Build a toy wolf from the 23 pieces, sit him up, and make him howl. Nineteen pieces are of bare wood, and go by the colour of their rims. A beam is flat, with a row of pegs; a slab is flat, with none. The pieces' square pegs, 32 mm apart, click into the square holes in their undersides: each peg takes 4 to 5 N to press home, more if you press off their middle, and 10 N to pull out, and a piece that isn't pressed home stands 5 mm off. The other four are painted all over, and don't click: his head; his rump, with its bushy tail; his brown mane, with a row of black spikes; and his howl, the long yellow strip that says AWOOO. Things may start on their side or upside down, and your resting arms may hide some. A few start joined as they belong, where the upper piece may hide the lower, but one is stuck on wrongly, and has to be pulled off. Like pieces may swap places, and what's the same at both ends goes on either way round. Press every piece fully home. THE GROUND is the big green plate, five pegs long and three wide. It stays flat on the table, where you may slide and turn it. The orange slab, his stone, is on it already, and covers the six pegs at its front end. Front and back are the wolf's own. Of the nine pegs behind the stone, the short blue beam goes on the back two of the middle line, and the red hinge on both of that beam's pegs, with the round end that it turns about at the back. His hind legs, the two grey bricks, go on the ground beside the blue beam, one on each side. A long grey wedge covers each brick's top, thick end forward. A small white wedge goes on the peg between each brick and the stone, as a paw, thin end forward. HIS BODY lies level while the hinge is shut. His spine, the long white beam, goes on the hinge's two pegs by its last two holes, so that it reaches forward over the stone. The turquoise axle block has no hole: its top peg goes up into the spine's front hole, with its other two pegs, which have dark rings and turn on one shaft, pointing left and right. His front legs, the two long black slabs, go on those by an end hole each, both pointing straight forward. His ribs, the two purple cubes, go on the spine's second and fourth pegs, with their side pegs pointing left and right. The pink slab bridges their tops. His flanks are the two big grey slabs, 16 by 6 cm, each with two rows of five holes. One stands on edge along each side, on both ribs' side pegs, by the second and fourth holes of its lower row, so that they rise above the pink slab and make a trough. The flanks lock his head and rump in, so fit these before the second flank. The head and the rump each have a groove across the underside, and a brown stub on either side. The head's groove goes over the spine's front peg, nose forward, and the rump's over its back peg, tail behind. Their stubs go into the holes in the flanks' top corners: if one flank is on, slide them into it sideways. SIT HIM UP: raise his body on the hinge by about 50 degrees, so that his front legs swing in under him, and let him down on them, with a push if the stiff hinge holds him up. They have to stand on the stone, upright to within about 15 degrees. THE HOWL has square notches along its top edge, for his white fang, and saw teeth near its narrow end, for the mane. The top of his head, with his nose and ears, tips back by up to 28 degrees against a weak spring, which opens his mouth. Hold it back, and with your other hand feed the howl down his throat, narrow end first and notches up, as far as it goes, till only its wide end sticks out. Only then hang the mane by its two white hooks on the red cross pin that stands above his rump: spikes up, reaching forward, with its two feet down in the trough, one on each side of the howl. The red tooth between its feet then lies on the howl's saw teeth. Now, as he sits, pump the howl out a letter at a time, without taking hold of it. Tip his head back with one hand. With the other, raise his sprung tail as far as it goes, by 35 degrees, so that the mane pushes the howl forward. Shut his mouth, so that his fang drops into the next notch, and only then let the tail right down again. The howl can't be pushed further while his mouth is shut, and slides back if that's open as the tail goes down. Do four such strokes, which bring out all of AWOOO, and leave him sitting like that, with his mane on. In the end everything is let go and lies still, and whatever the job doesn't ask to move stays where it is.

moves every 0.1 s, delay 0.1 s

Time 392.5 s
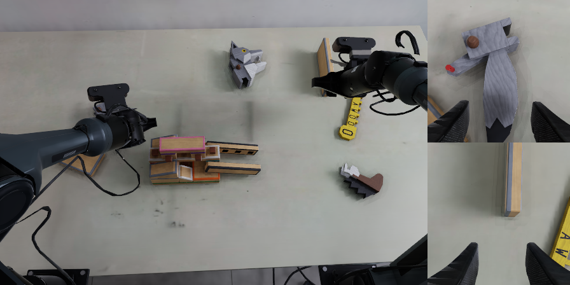C564 R576660360499589545600502498039 L441669336465582545592521532055

R506493517507501499500 L500502501
R506492516507501499500 L500502501
R505492516507500499500 L500502501
R505491516507500499500 L500502501
